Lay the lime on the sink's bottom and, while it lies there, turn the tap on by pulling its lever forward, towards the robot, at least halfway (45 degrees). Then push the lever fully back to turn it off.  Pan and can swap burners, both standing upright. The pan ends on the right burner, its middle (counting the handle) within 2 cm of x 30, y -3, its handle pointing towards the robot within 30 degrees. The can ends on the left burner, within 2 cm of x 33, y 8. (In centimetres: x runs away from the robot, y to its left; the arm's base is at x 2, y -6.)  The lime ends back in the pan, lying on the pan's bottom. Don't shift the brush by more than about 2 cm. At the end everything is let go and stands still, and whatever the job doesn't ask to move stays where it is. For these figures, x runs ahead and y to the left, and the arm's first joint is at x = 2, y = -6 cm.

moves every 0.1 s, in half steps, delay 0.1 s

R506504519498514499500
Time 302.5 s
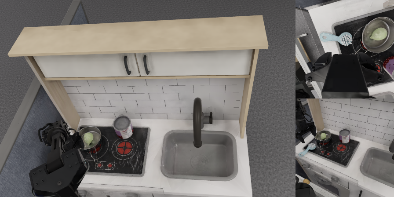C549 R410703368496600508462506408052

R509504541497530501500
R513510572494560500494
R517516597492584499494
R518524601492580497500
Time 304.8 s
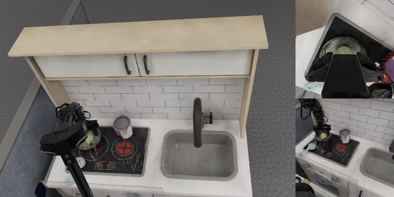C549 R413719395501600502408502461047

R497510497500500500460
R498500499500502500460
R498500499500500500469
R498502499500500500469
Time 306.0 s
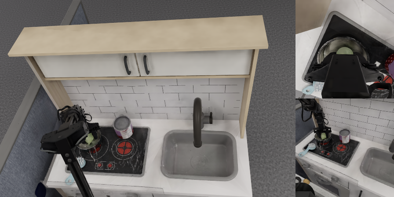C549 R413721395501600502407502462033

R500428506
R508410507502502501490
R537424492504520501490
R562450475504538501490
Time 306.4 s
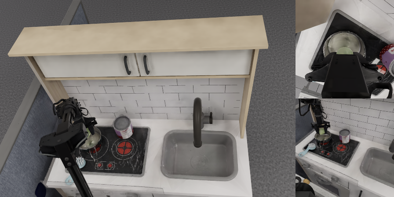C549 R413710394502600500407502463033

R597482464500564500490
R616506460500582500490
R621516455500588500490
R621518451500590500490
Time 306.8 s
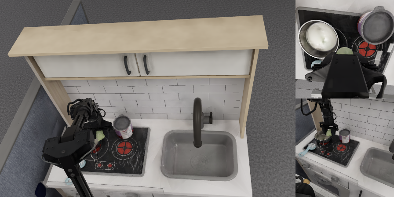C549 R432708387502600499401502511033

R624518454500590500490
R626518459500588500490
R631520476500590500490
R635524490500590500490
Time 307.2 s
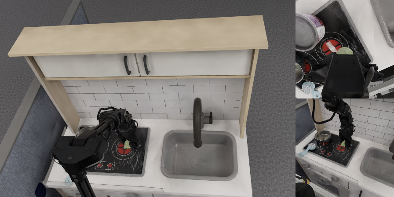C549 R456712378501600498428502569033

R634524491501590498490
R636526486498590499490
R621526487500578500490
R606530488501568498490
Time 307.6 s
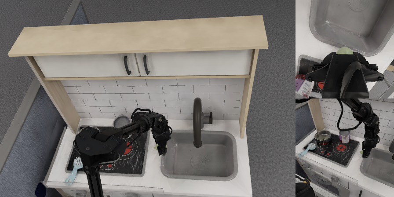C549 R481717375500600497484503599033

R567530489498542499490
R536524493500518500490
R511510498500508500490
R500502500
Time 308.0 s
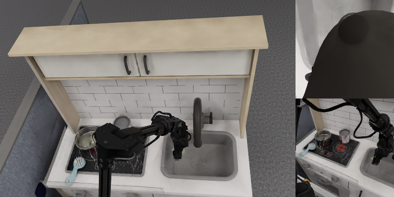C549 R492723374499600496510504599033

hold
R504496501
R504496501
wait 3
R501512498
R499528496
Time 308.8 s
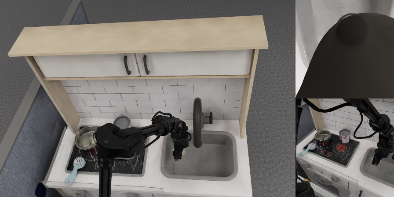C549 R492723374499600497512503599032

R494552498
R491568501
R493566502
R497556503
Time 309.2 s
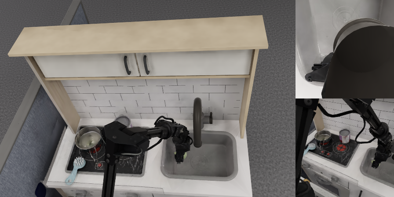C549 R493732375500600499514501599032

R496536505
R496520505
R499506504501498498514
R501502498500500500513
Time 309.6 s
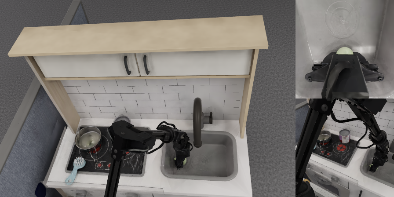C549 R492739374499600497514503599033

R499502497499500502510
hold
R496502499
R496502499
R496502499
R497502497
R497502497
hold
R495482496
R489464494
R490438492501498498500
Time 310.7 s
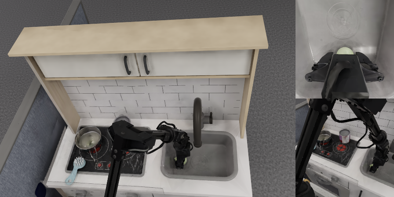C549 R493738374499600497514503599044

R492412493
R495398477499496496500
R497392461498494493500
R497390442498492489500
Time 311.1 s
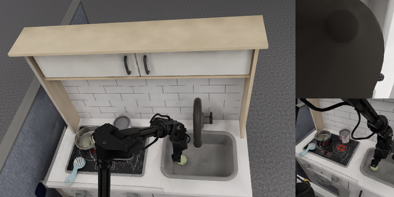C549 R491721371501600497513503599044

R498390427498492487500
R520390431498498489500
R540390444499500489500
R569406454503504492500
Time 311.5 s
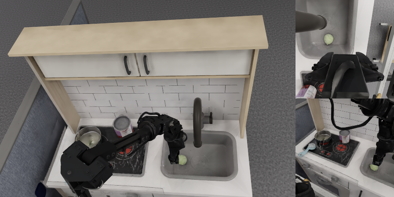C549 R491700358507600494508506599044

R588418459505506493500
R593442477510508497500
R592464496515506499500
R590500540526502505500
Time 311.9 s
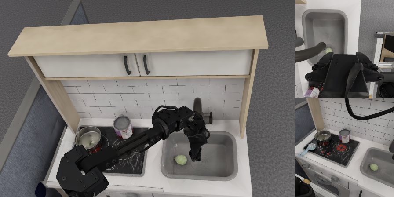C549 R509684353513599499511500599044

R588528569533502507500
R560546601538498507500
R537550619543496504500
R509548622544494507500
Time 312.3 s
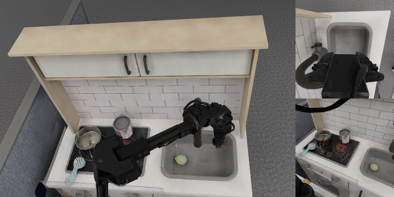C549 R523689368508597524513475596044

R492550620546492507500
R479558598546488507500
R473566573544488509500
R484548541531494509500
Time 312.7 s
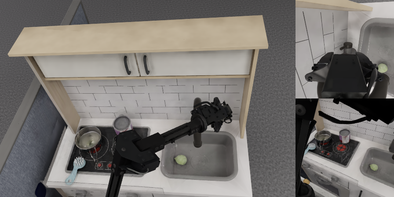C549 R523697392502582558508442581044

R489540519516496508500
R497516509509498503500
R501502503
R502498501
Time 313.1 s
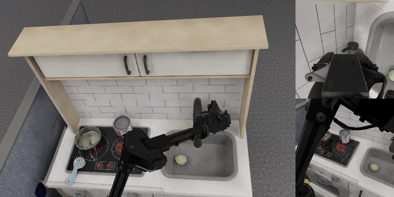C549 R521703396497574567508433574044

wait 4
R498510506
R499518510
R500532513
R501542515
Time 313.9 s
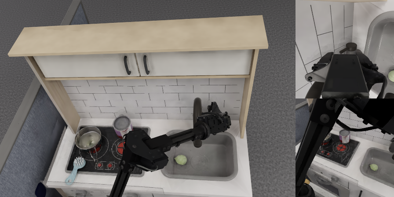C549 R522706396497574567510434574044

R497538508497498501500
R499530497496498501500
R497522478489498501500
R498516463485498501500
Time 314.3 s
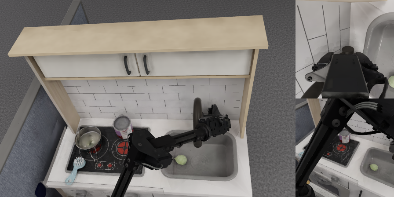C549 R522710398496574567509434574044

R498514457478498501489
R495520452473500505489
R498522457477502507489
R500522464482502504494
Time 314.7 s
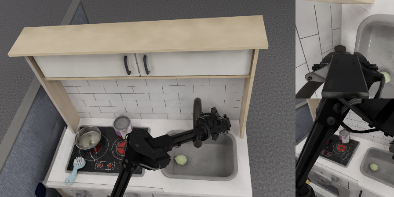C549 R522712392497582557507444582034

R500514477490500503500
R501508485
R499496502
R499482516
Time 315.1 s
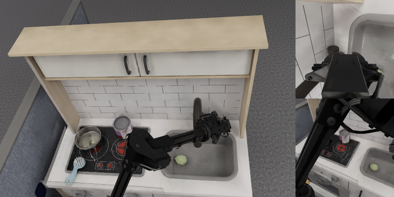C549 R521713390496585552509448585030

R500486513
R498496506
R497502503
hold
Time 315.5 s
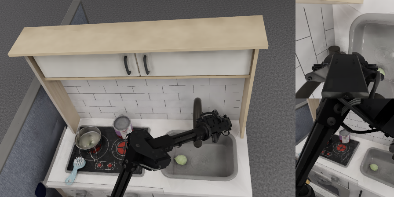C549 R522712390495586551511449586029

hold
hold
hold
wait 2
R497504509503500499500
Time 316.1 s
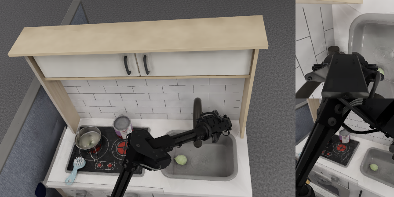C549 R522713390495586551511450586029

R497508516507500498500
R498494525511500499493
R500480530513500498493
R505468529517500495500
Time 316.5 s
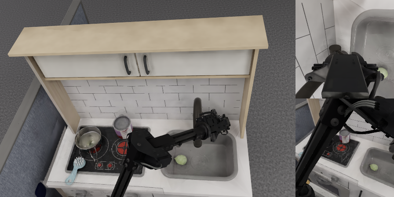C549 R520713393493584553511447584025

R503466528517500495500
R503464533518502496500
R504466537517500495500
R503476539513500494500
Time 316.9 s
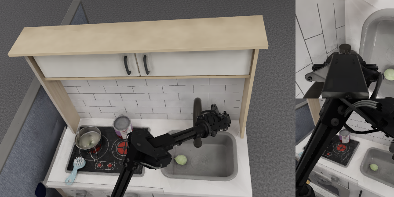C549 R521709397494580560512441580023

R501482539512500496500
R502486532510500497500
R502490526508500496500
R502498505506500496500
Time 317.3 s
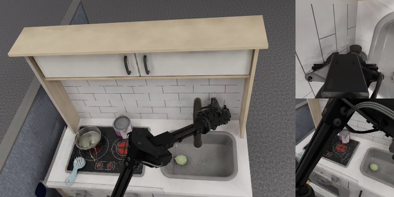C549 R522706401495577564511437577023

R502504488505500498500
R502502494505500498500
hold
R506494502503502497500
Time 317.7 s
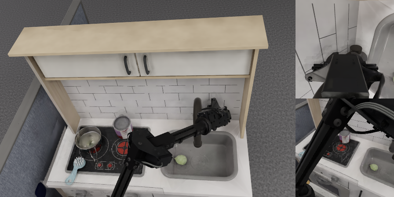C549 R522706401494575566509435575023

R506494502
R506494502503504497500
R506496502
R506496502
R506494502
R506494502
R506494502
R506496502
R504496501
hold
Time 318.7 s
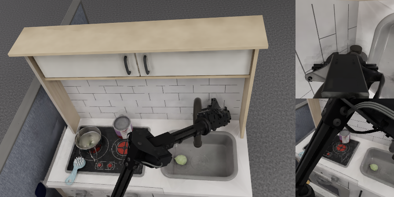C549 R522706401495575566510435575023

hold
R504486495
R504472489
R505462472492500497500
R507450456485502495500
R510448421468506493500
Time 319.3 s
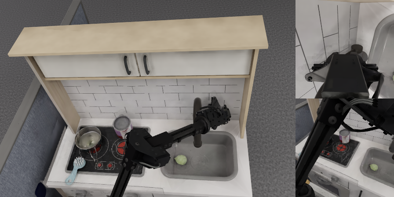C549 R522702400498577564508436576023

R516458387454510493500
R516456368450512491504
R507452363448510492500
R481448371451508494500
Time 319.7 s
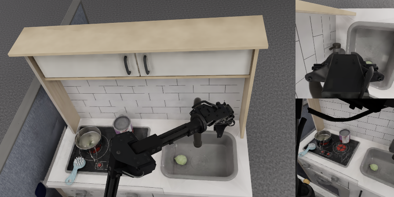C549 R524693378506593537508463592025

R459448380455508495500
R428456403460508499500
R409462426464506500500
R395486461475502506500
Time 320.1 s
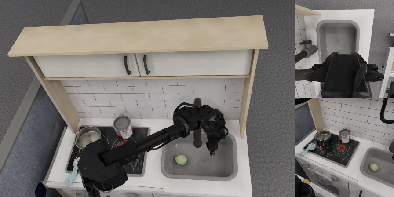C549 R515684356511599507512492599026

R386508501485500512500
R381528531491496514500
R383536551495494513500
R385544564497490509500
